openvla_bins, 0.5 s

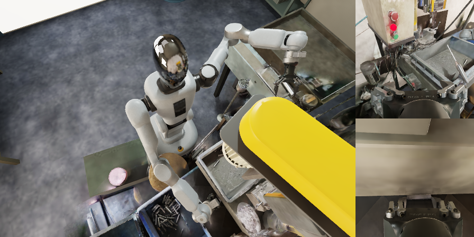R 288 571 1274, 51 11 85, 50 77 -39, 57. L 624 -129 1034, -2 97 25, -100 -3 4, 102. Camera 1212, 0 -36 -93

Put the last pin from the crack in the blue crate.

118 129 117 127 129 127 41 128 128 128 128 128 128 255
